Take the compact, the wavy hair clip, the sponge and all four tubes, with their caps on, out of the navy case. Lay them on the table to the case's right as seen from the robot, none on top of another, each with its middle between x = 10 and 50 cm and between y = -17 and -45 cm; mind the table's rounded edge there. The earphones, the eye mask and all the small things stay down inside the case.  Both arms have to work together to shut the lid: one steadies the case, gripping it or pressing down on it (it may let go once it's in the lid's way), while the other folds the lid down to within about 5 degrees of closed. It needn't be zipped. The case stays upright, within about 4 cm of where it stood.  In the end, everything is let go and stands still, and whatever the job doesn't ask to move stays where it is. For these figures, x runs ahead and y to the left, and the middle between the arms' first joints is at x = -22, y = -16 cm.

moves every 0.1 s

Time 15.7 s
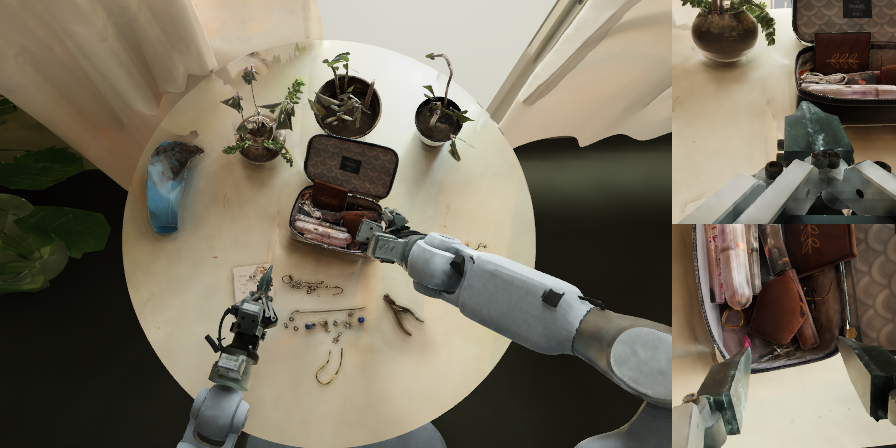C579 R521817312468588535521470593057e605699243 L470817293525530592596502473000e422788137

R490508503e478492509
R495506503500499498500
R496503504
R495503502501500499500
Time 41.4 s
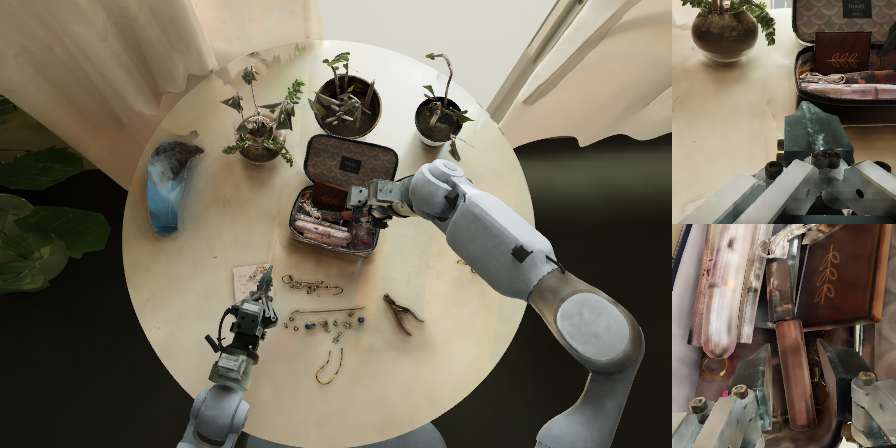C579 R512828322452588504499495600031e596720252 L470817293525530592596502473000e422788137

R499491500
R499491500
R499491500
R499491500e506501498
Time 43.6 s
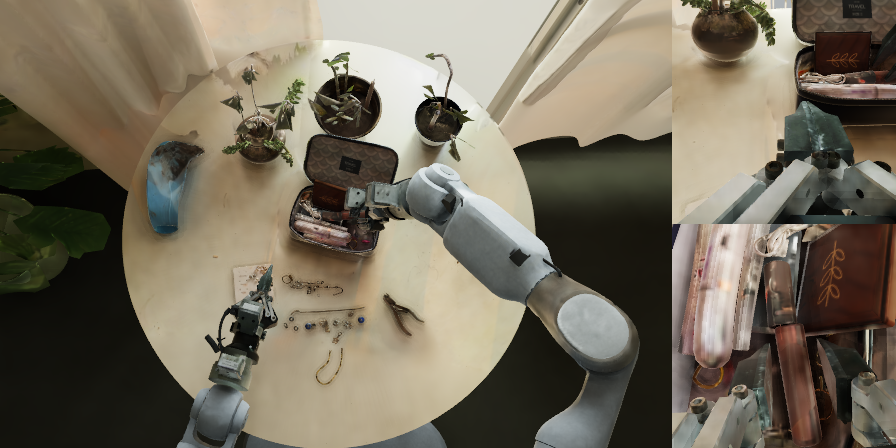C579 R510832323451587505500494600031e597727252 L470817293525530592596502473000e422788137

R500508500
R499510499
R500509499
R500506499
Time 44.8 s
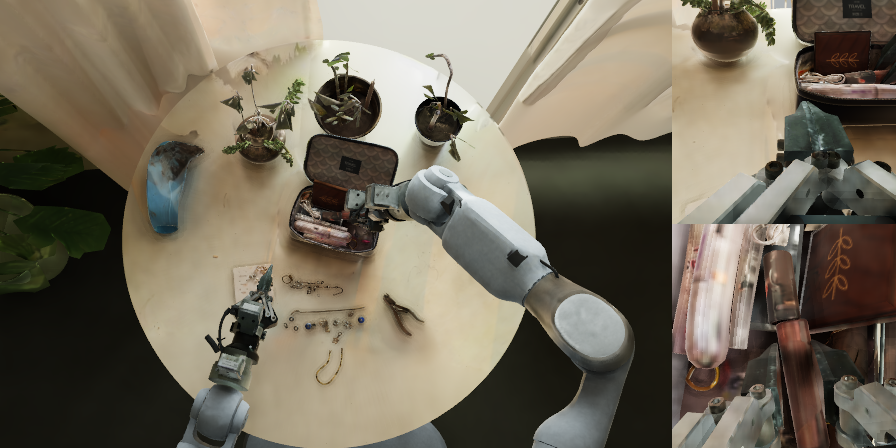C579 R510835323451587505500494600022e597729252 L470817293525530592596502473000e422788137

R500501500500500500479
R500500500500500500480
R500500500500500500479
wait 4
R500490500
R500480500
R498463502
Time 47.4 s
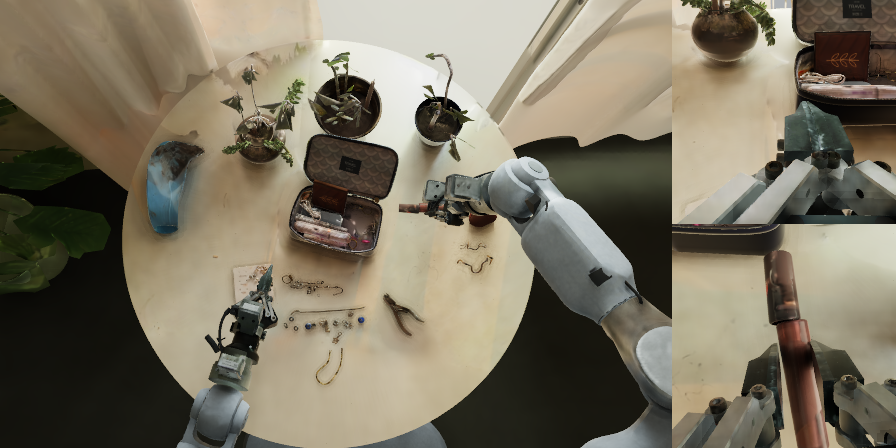C579 R550821323461592508506494600021e617719240 L470817293525530592596502473000e422788137

R508515501
R502520501
R502523499
R501518499
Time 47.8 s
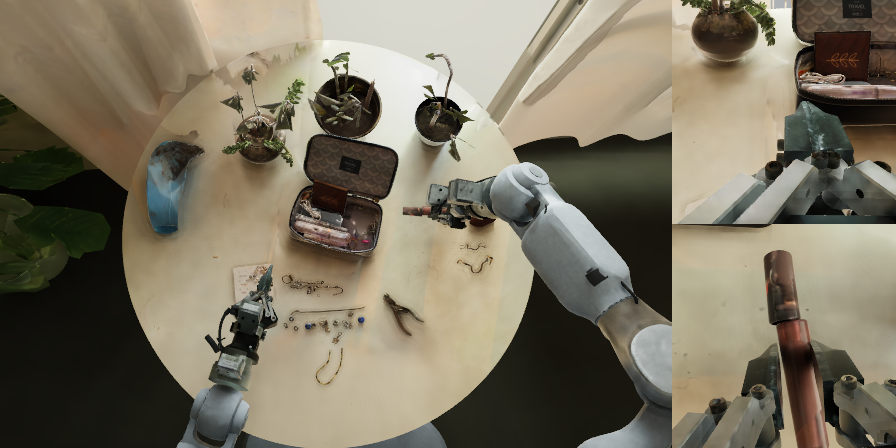C579 R553829324461592508507494600021e617723240 L470817293525530592596502473000e422788137

R501514501
R501510501
R500509500
R499507501
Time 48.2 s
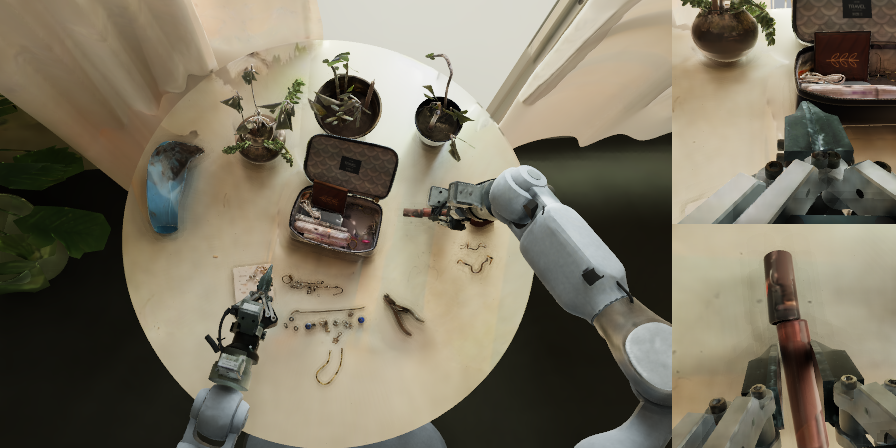C579 R554833324461592508507494600021e617725241 L470817293525530592596502473000e422788137

R498508501
R499508501e499509500
R499508500e500509500
R498504500
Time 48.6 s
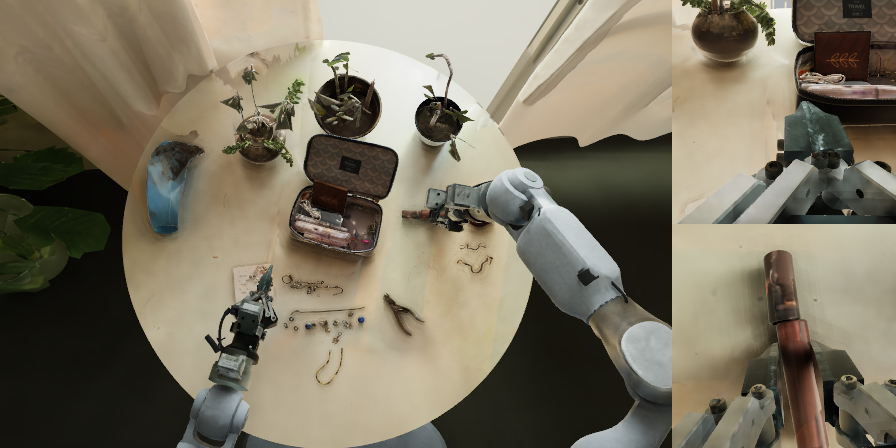C579 R554837323462592508506494600021e616728241 L470817293525530592596502473000e422788137

hold
hold
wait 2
R499499501500500500514
R499500501500500500511
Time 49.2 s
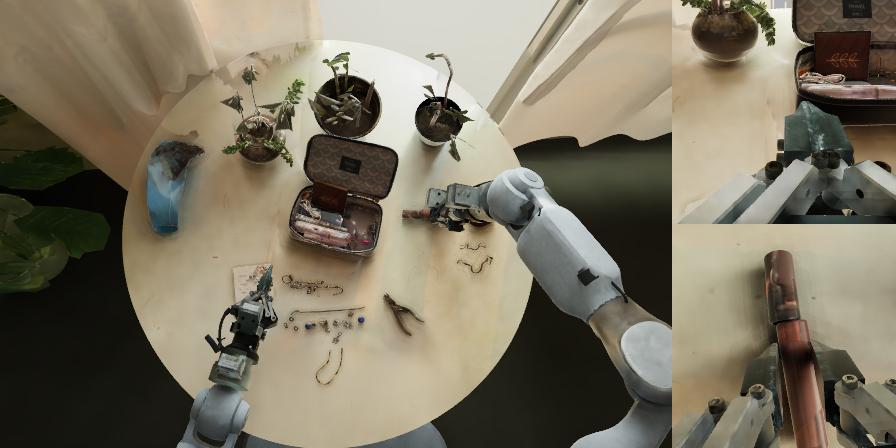C579 R554837324462592508506494600022e616728241 L470817293525530592596502473000e422788137

R499500500500500500509
hold
hold
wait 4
R500491500
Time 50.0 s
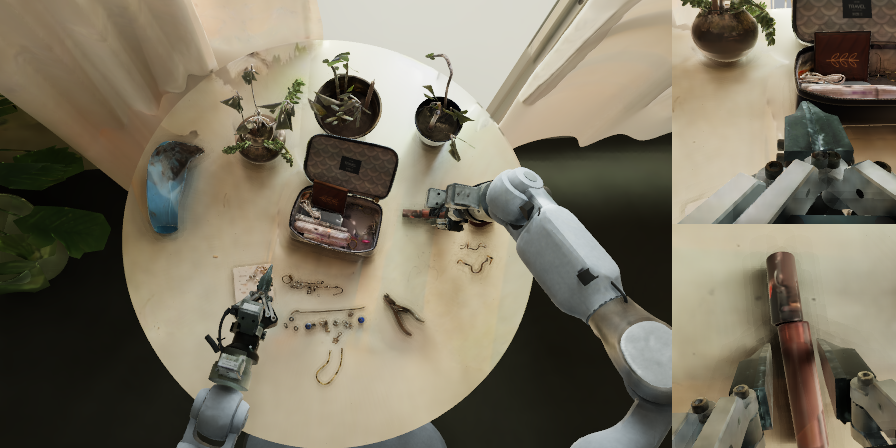C579 R554836323462592508506494600031e616727241 L470817293525530592596502473000e422788137

R500483500
R498467501
R497456501
R481455500501501502500
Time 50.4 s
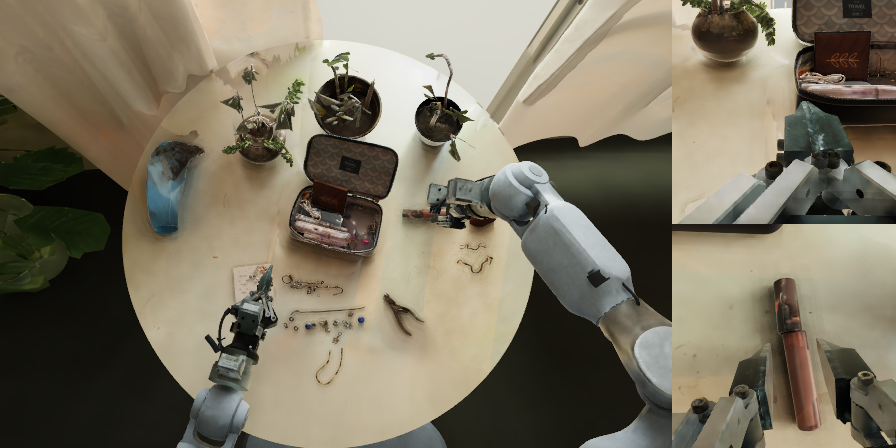C579 R552824323461592508507495600031e618722240 L470817293525530592596502473000e422788137

R468461497500503503500
R461479493499502502500
R462491493500501502500
R464497492499501502500e493506506
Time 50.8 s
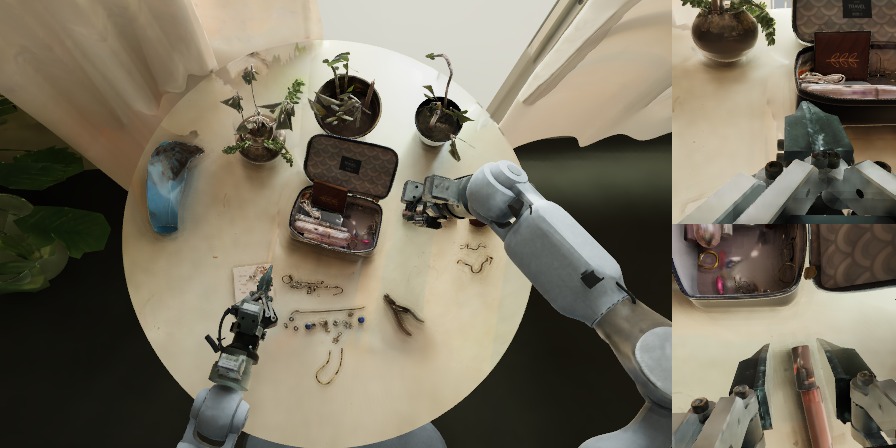C579 R538816321459591508512496599031e616719241 L470817293525530592596502473000e422788137

R466500492499502502500
R462500492499502503500
R464501490499502503500
R464500492499502502500
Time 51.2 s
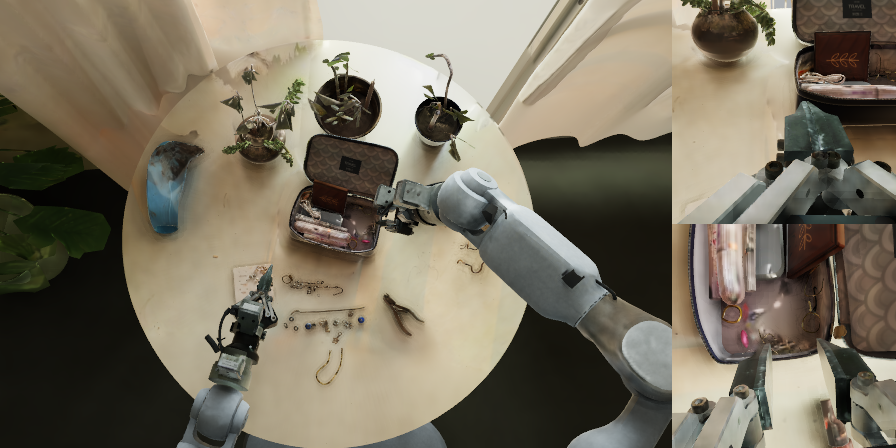C579 R524816318457590509516497599031e612722244 L470817293525530592596502473000e422788137

R464500491498502502500e484496510
R464500492499502503500e483493510
R469502493500502501500
R471502493499502501500
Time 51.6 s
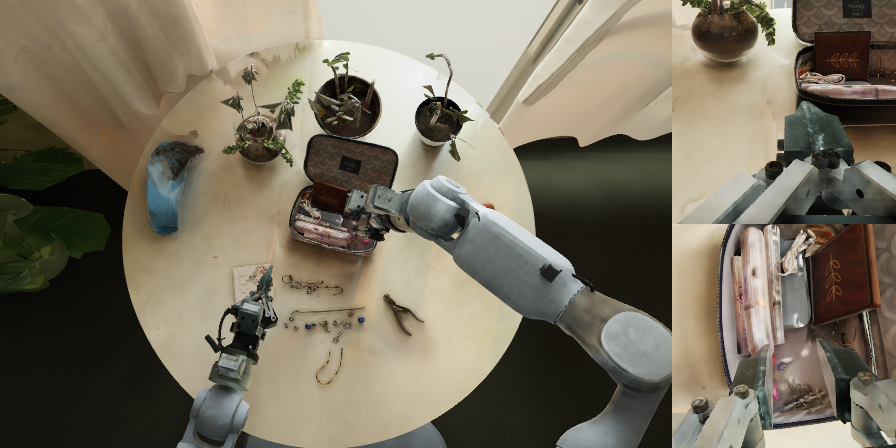C579 R510817315454588510520500598031e607721247 L470817293525530592596502473000e422788137

R471501493
R477501495500501501500e486491507
R484505497e487487506
R493509498500500500500
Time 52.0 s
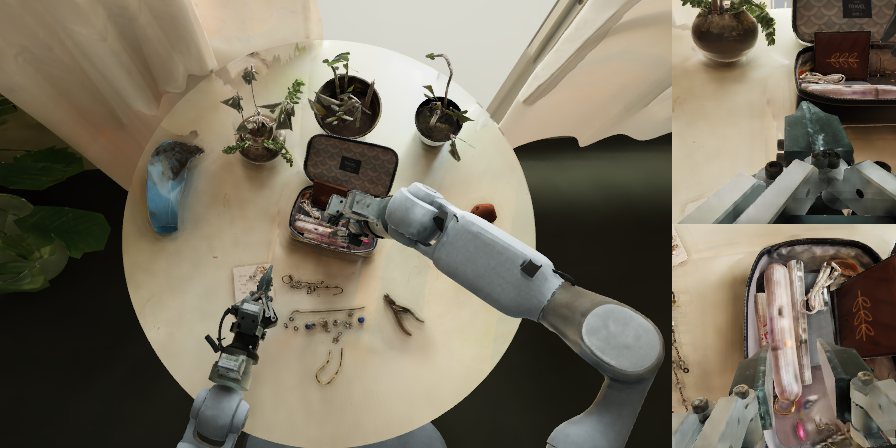C579 R501818313452587510521501598031e601720250 L470817293525530592596502473000e422788137

R495509499
R496508500e490491504
R495507499e488486504
R499506502
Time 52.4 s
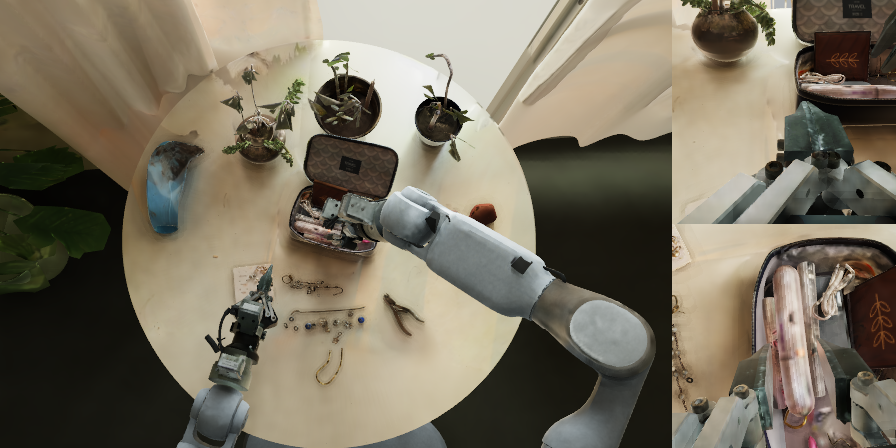C579 R499821312452587509522502598031e598718251 L470817293525530592596502473000e422788137

R498505502
R496505501
R497504500e492490502
R499502500e493489502
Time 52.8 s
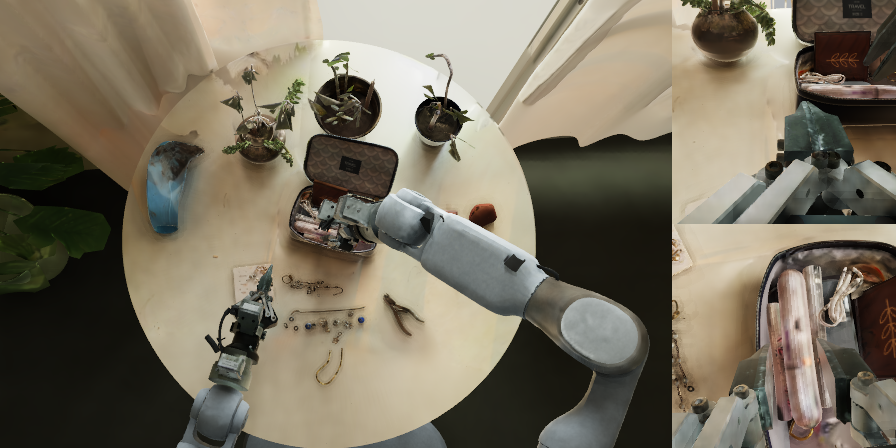C579 R497823312452587509522502598031e596717252 L470817293525530592596502473000e422788137

R503500504
R501499503
R501499502
R501499502
hold
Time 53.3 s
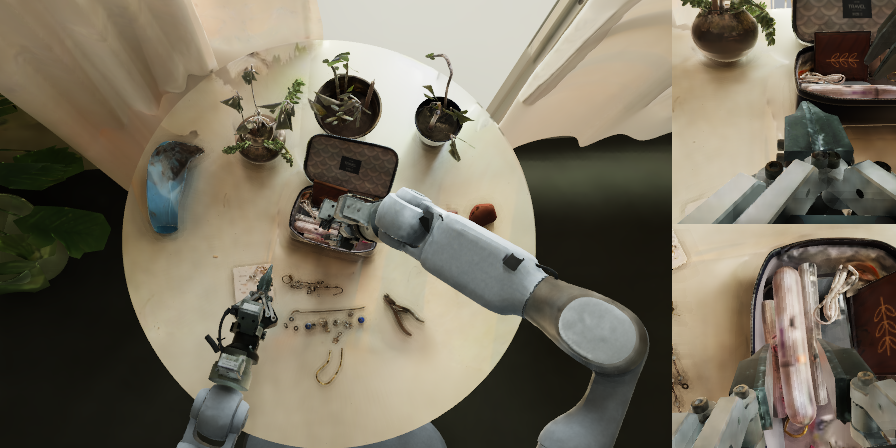C579 R498823312452587509522501598031e595716252 L470817293525530592596502473000e422788137

hold
hold
hold
R500507500500501500500
R499514499
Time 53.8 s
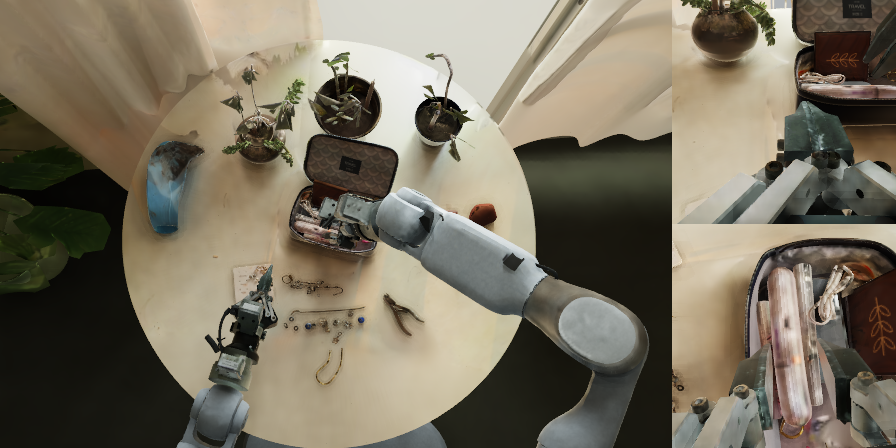C579 R498824313452587510522501597031e595716252 L470817293525530592596502473000e422788137

R499517497
R499514497
R500511499e494499502
R500510499e494497502
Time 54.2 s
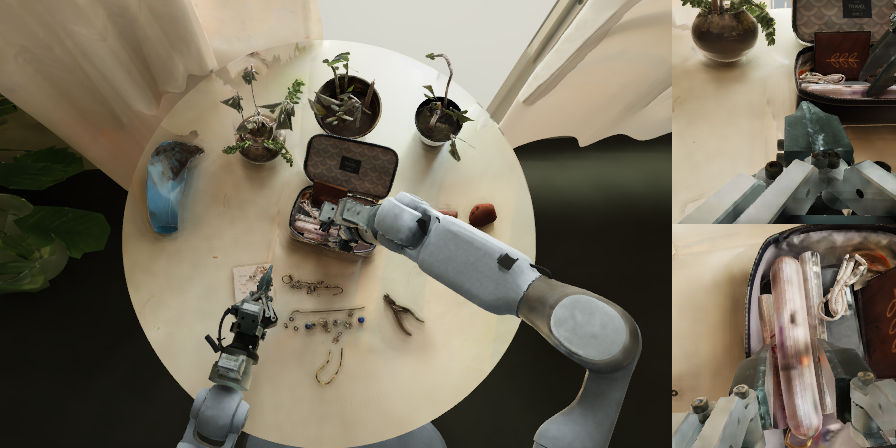C579 R497828312452587510523502597031e594718253 L470817293525530592596502473000e422788137

R501509500
R500508501
R500509500
R500508499
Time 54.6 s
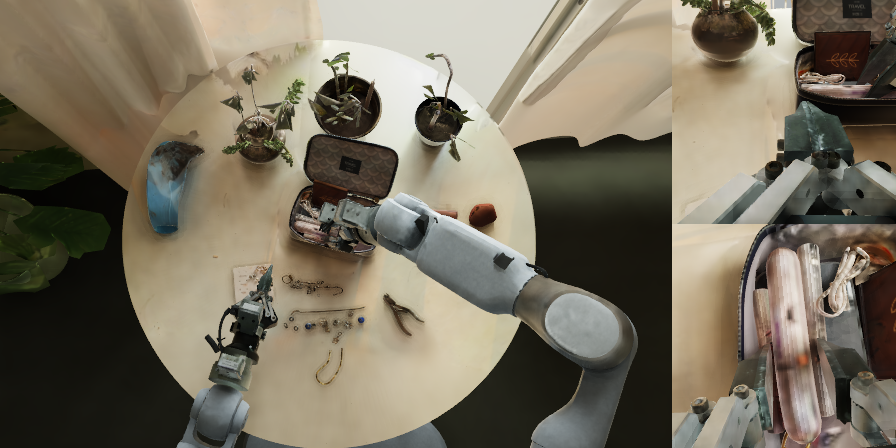C579 R497831313452587510523501597031e592719254 L470817293525530592596502473000e422788137

R500505499
R500504498
R501504497
R501504498
R501503498
R500503498
R501502498
R501502498
R501502498500501500469
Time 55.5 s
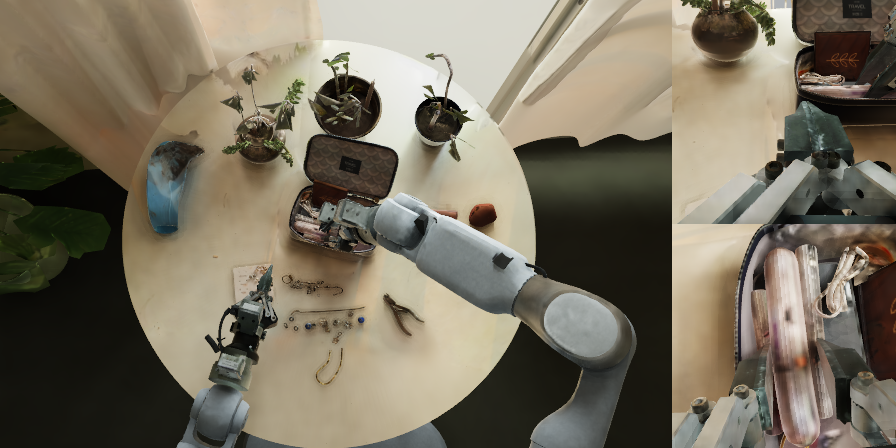C579 R497832313452587511523500597027e592719254 L470817293525530592596502473000e422788137

R501502498500501500469
R500501497499500500478
R500500499499500500479
R500500500500500500479
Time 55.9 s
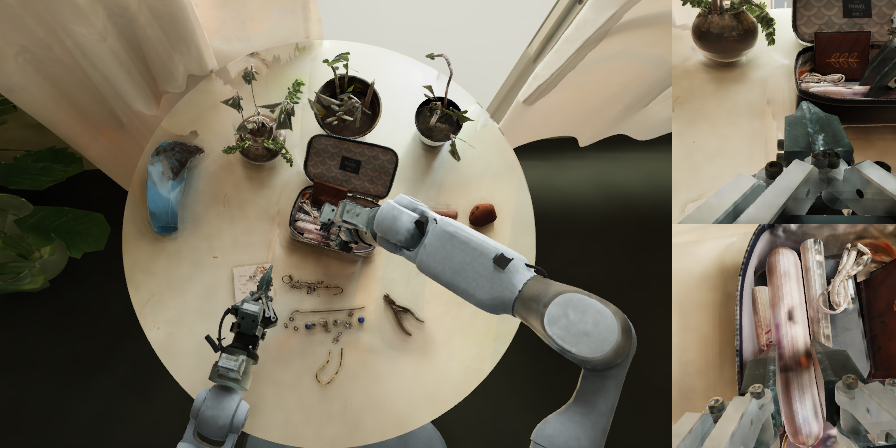C579 R498832313452587511523501597022e592719254 L470817293525530592596502473000e422788137

hold
hold
hold
hold
R501490499
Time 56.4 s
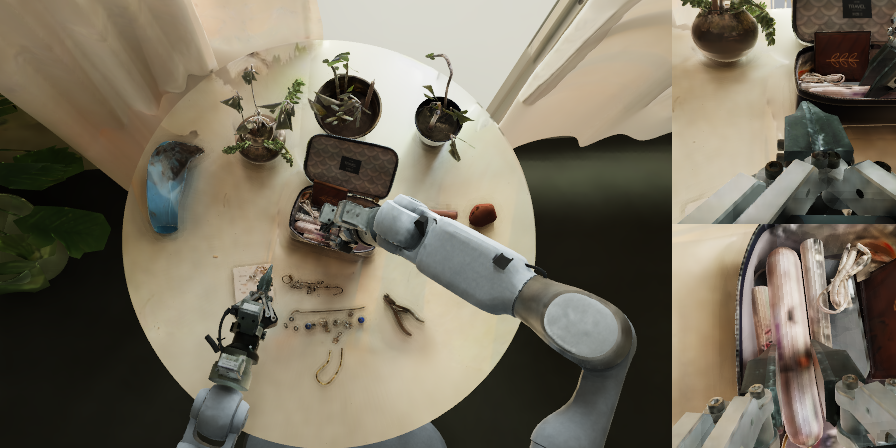C579 R498832313452587511523501597022e593719253 L470817293525530592596502473000e422788137

R503480499
R511465500
R518455503501499501490
R528467507501498501490
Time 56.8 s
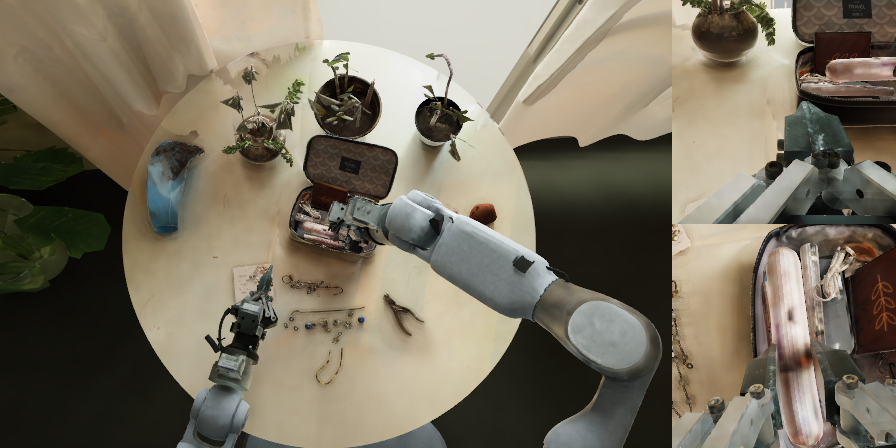C579 R503821311452587508521502598022e598712250 L470817293525530592596502473000e422788137

R534484507502497500490
R539495505501497500490
R525496504
R525496506501498500490e508490494
